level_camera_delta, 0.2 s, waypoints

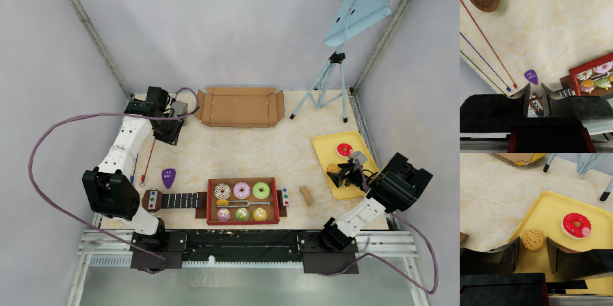R 398 939 447, -54 28 79, 82 -1 57, 59. L -250 771 494, 16 93 33, 91 0 -43, 24. Camera 960, -4 87 50, 100 4 0

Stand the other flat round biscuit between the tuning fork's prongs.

R500504502497500501499 L500500500500500500499
